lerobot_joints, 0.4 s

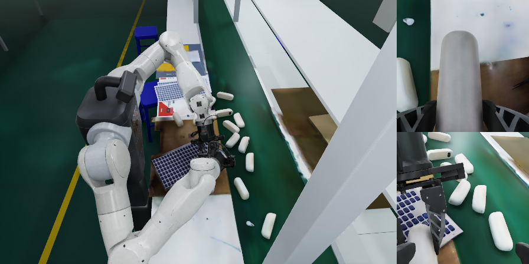R joints -75 -40 77 -128 23 45 50, 376 -59 215, 34 76 -55, 94 -30 17, 82. L joints 158 42 -142 -120 -59 21 -19, 352 2 131, 13 -59 -80, -97 10 -22, 34. Camera 245 -683 995, 5 70 -71, 100 -7 0
{"right_j1.pos": -74.6, "right_j2.pos": -39.7, "right_j3.pos": 76.8, "right_j4.pos": -127.9, "right_j5.pos": 23.0, "right_j6.pos": 45.3, "right_j7.pos": 50.3, "right_grip.pos": 100, "left_j1.pos": 158.2, "left_j2.pos": 42.3, "left_j3.pos": -142.4, "left_j4.pos": -120.3, "left_j5.pos": -59.0, "left_j6.pos": 21.1, "left_j7.pos": -19.4, "left_grip.pos": 41}

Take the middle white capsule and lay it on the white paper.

{"right_j1.pos": -61.6, "right_j2.pos": -35.0, "right_j3.pos": 56.2, "right_j4.pos": -127.6, "right_j5.pos": 22.7, "right_j6.pos": 45.1, "right_j7.pos": 45.1, "right_grip.pos": 100, "left_j1.pos": 158.2, "left_j2.pos": 42.3, "left_j3.pos": -142.4, "left_j4.pos": -120.3, "left_j5.pos": -59.0, "left_j6.pos": 21.1, "left_j7.pos": -19.4, "left_grip.pos": 28}
